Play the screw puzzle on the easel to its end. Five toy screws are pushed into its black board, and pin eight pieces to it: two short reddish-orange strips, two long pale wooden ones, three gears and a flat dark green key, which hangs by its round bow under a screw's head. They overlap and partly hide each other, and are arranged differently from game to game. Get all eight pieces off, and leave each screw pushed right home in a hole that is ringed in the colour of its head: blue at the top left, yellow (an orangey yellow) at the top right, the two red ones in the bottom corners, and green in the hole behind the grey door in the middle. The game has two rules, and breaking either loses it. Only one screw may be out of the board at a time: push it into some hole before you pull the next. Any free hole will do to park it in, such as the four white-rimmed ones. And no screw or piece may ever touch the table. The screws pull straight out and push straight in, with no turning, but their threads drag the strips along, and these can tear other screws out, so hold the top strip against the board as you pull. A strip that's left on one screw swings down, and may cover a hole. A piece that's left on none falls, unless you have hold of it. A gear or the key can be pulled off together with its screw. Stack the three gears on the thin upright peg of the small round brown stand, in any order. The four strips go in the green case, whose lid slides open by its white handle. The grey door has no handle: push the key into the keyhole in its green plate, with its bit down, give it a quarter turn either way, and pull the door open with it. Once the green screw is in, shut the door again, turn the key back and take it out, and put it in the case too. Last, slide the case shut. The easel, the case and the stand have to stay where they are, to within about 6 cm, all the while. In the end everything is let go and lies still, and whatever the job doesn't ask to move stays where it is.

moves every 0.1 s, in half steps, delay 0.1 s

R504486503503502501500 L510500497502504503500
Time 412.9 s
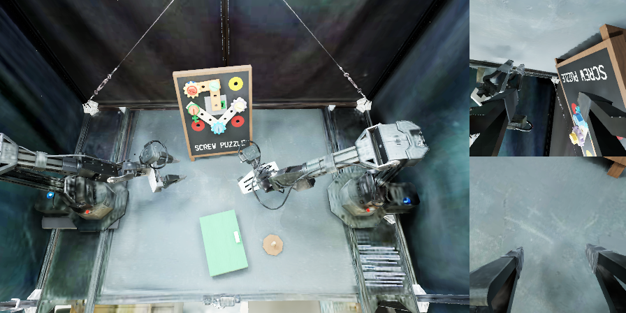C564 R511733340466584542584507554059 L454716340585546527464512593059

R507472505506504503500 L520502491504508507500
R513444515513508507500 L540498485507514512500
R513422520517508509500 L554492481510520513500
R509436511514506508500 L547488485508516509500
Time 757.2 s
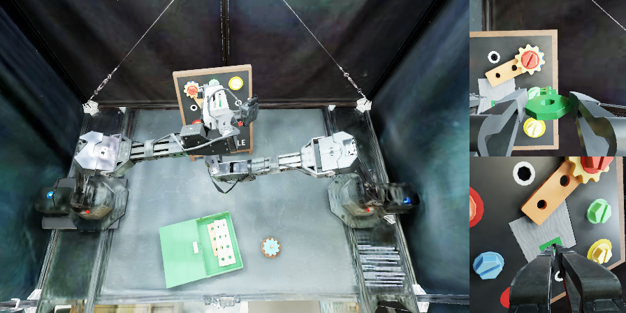C564 R483684379489508599525404510000 L477653369467540586497409542040

R496514525508500498500
R495516524508500498500
R494518522506500499500
R494520522505500497500
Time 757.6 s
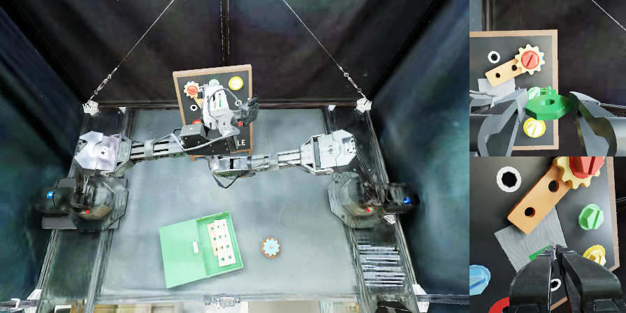C564 R483682383489502599526404505000 L477653369467540586497409542040

R493520516
R495520512
R494520510
R496522509
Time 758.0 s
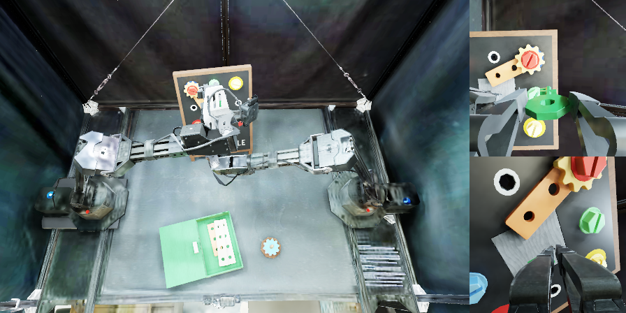C564 R483682384488501599526403504000 L477653369467540586497409542040

R497522506
R497520504
R496518500
R496518500
R496516500
R498520501
R498518501
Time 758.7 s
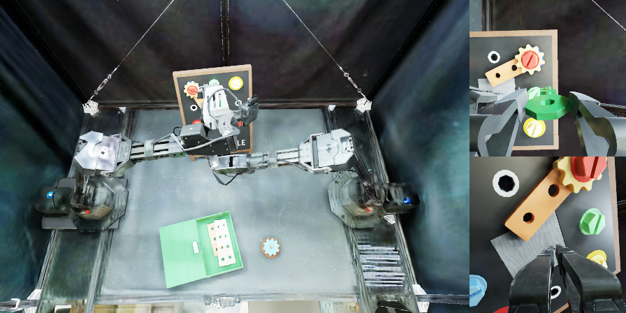C564 R483682385488501599526403504000 L477653369467540586497409542040

R496518500
R498514501
R497512499
R498512501
R498512501
R498514501
R498512501
R497514499
R498514501
R497514499
R498512501
R498514501
R498512501
R497514499
R498512501
R498512501
R498514501
R497512499
R498514501
R497510499
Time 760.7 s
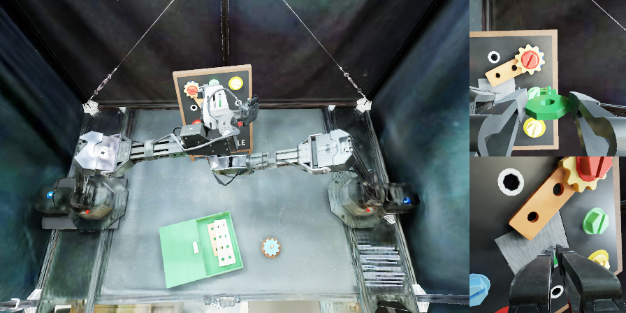C564 R482683385489501599525403504000 L477653369467540586497409542040

R497506499
hold
hold
hold
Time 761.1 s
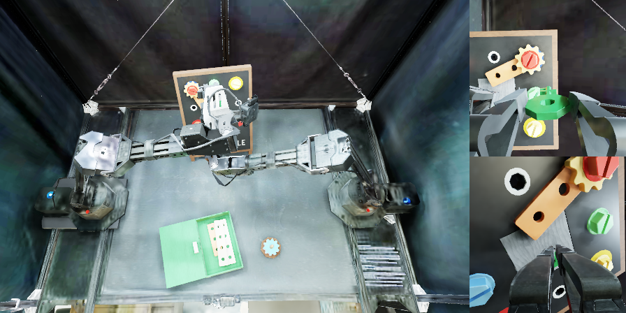C564 R482684385489501599525403504000 L477653369467540586497409542040

hold
R499502507
R500508512503500501500
R498508517
R499508523
R497508523
R492510518
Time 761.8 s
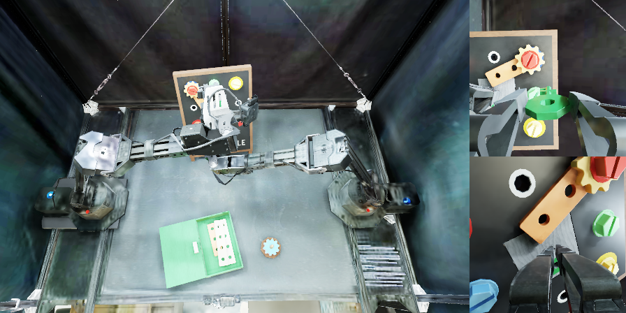C564 R482686387489500599525403503000 L477653369467540586497409542040

R483510503
R476512495
R476514495
R475516493
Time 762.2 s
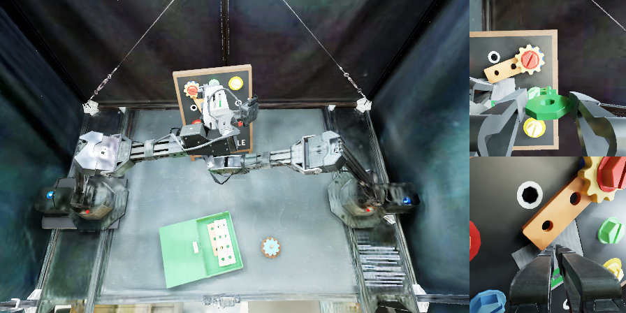C564 R478687387488499599526404502000 L477653369467540586497409542040

R475514493
R475512496
R476514495498498497500
R479510496
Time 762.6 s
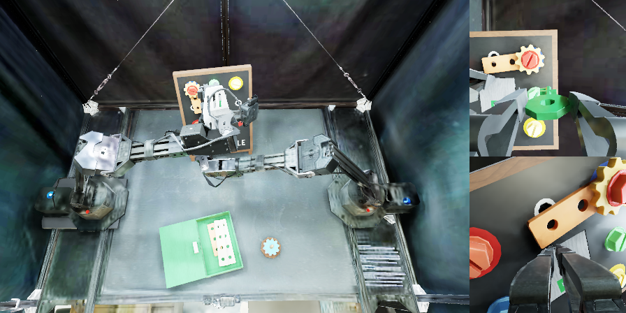C564 R474688386489499599526403502000 L477653369467540586497409542040

R491498489
R502488483497500499500
R507486480
R508480477
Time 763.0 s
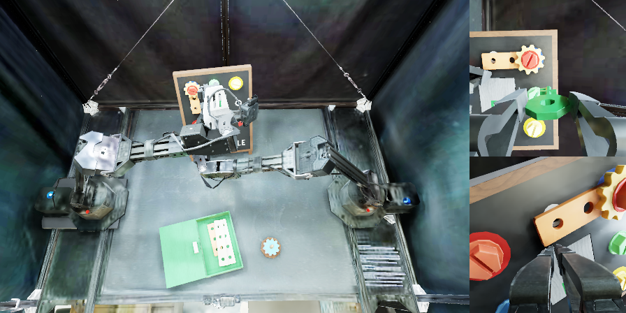C564 R473690385489500599525403503000 L477653369467540586497409542040

R507478475
R509474479501498502500
R507476487
R505480493
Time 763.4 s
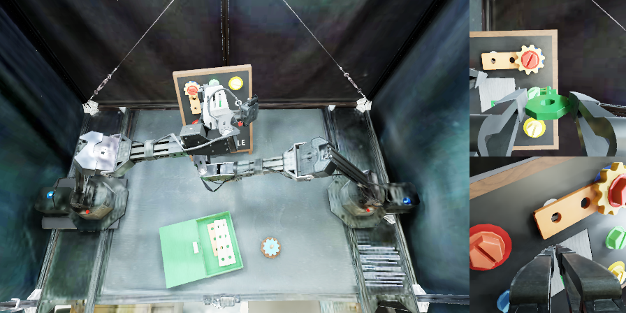C564 R474689382489501599525403503000 L477653369467540586497409542040

R503480494
R503480494
R505478493
R504480495
R503478494
R503478494
R503480494
R503480494
R503478494
R503478494
R503480494
R503480494
R503478494
R503478494
R503478494
R502484495
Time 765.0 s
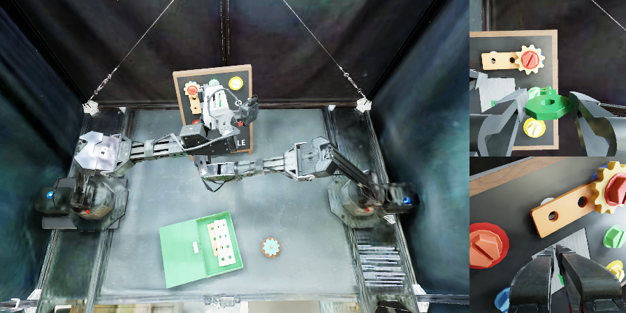C564 R474688382489500599525403503000 L477653369467540586497409542040

R500492496
R500494496
R501494497
R501496497
R501494497
R501496497
hold
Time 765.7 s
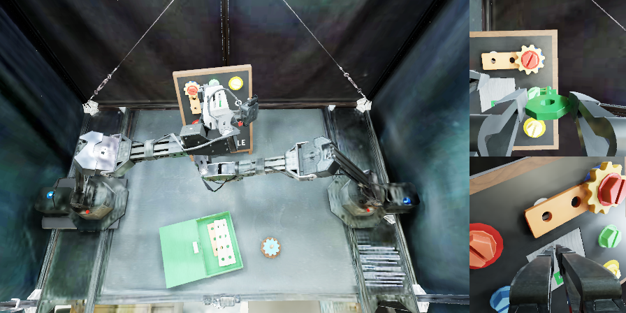C564 R474687381488500599526403503000 L477653369467540586497409542040

hold
hold
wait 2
R500496491498500501514 L480492502497500502490
R501490486497502504506 L463484504496498500490
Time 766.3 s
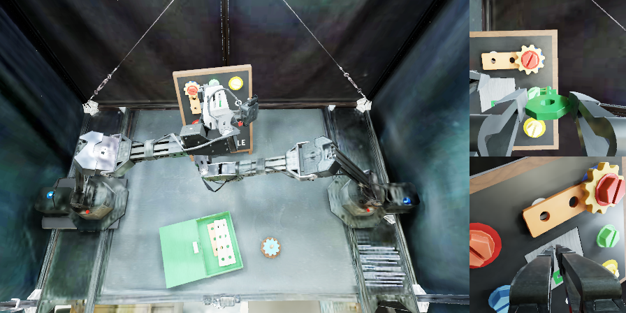C564 R474687381488500599526403503001 L477653369467540585497409542040

R502486476493504508500 L444464506
R502482471490508515500 L430450507
R501484477490506515500 L443460509
R503492485488508516505 L441460510
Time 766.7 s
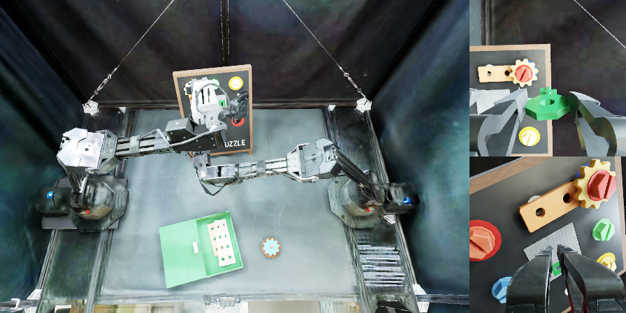C564 R475685377490503599530405506003 L469648369468542585497410543040

R503502489486510517505 L435458511500498504490
R505502488483512519500 L423448511
R505506488484514520500 L422446512
R505510488482514521500 L423446511
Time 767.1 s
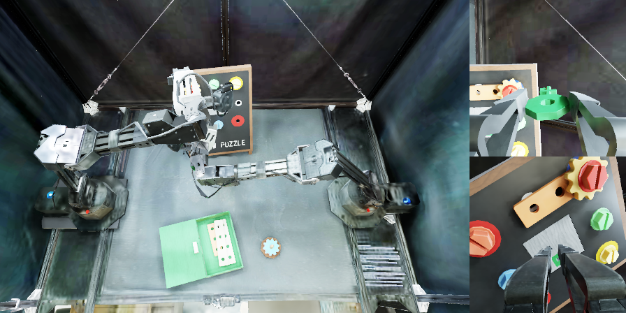C564 R476684375495510599541409512005 L459640370468542585498410544040

R506514490483514519500 L423448511
R511512496482514521500 L423450511
R515508498481516527500 L423450511
R513504502485514522500 L439462509
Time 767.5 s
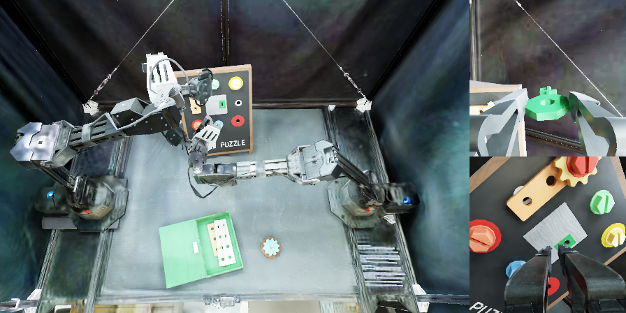C564 R478684373502521598556419517005 L445629371468542585498410543040

R514500501481516524505 L451470507
R518498499478520531505 L458476507
R521496497477524536500 L471484505
R522498499478524535500 L481492506
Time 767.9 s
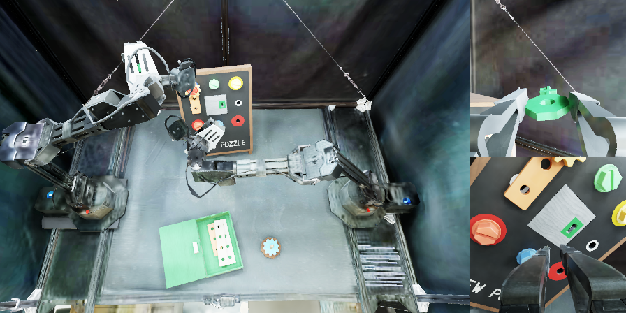C564 R480685371507531595568429519009 L439625371468542585497410543040

R523496503478524535500 L491500505
R522496506477524533500 L496504505
R519492505477526533505 L500506504
R520490507478526535505 L498504505
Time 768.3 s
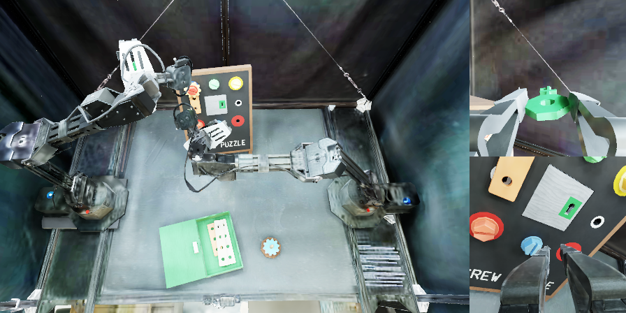C564 R484686370512545589583447516010 L437624371468542585497410543040

R519490510478526535505 L498504505
R519486514478526535500 L497504504
R518486513479526532500 L499504503
R518486515479526532500 L498504505
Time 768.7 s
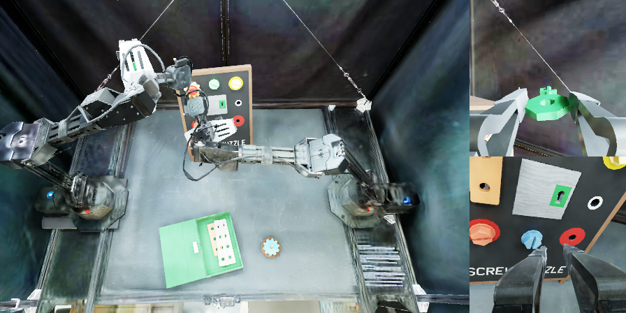C564 R487684370515559579595469506015 L437624371468542585497410543040

R517484514480526534500 L500504504
R516486512480526534500 L500504504
R517486514479528532505 L500504504
R515486515481528531505 L500504504
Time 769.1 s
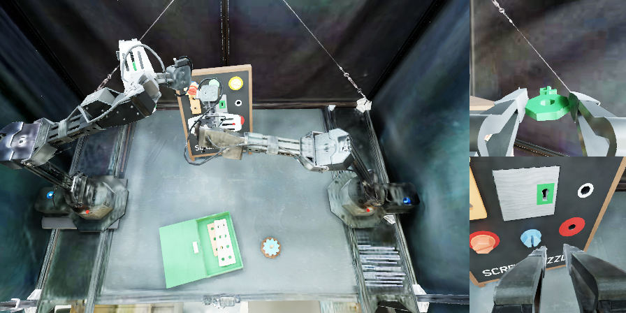C564 R490683370514569571599486494016 L437624371468542585497410543040

R515488515481528531505 L500504504
R517492514480528530500 L497504504
R517490514480526530500 L500504504
R517494514480526530500 L500504504
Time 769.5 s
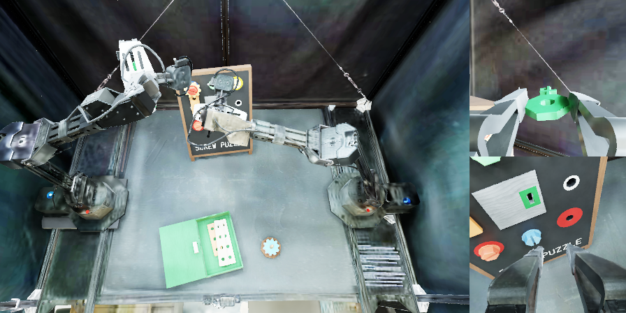C564 R492680371512579561597503477021 L437624371468542585497410543040

R517494514479528528500 L500504504
R516496512479528528500 L500504504
R514498513479528528505 L500504504
R515496515479526528505 L500504504
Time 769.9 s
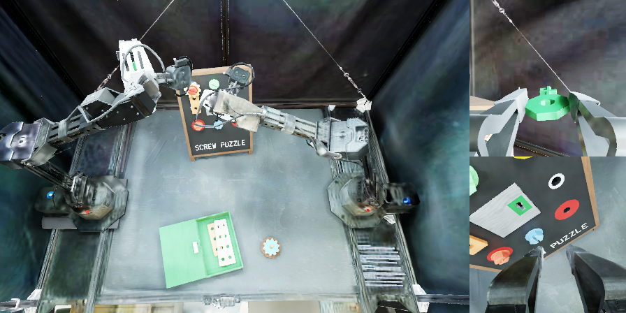C564 R495678372506587550589518459022 L437624371468542585497410543040

R511496515478526526505 L500504504
R509496516478528526500 L500504504
R509496516478528526500 L500504504
R507498517478528526500 L500504504
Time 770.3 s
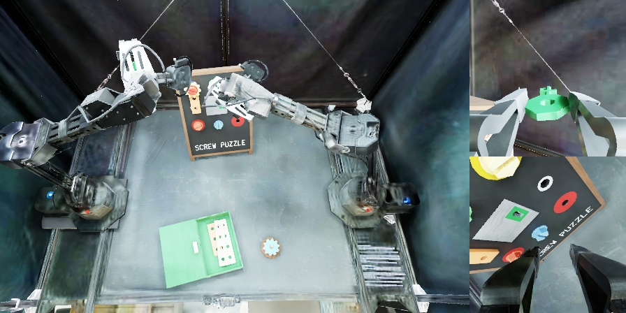C564 R497675373498592539576527441028 L437624371468542585497410543040

R507494517478526526500 L500504504
R507494517478526526500 L500504504
R506494515478526526506 L509512504
R507496517476528527506 L515518506500500504490
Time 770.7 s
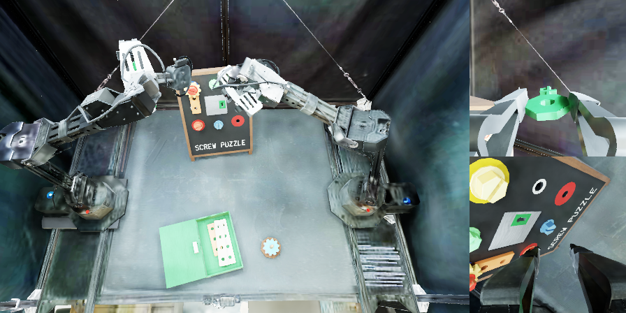C564 R499672375488595529559530425029 L437624371468542585497410543040

R504496516475528525505 L532534500
R505496518475528525500 L547548499
R504500516476524523500 L560562496
R503500514479520521500 L564570496
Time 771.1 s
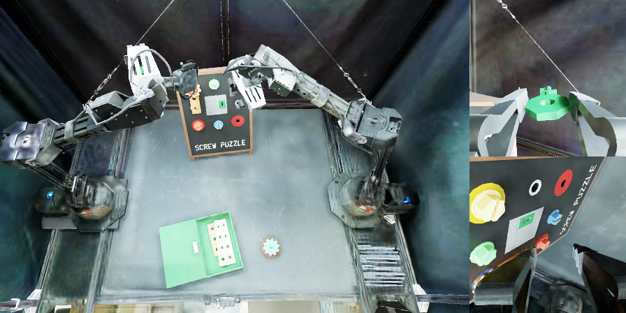C564 R500669377475595519537527411035 L442629372467542585497410543040

R502502512482516517500 L563566494
R501502513482516517500 L563566494
R502502515482518517500 L565566493
R503504517481518515500 L567568492501502502490
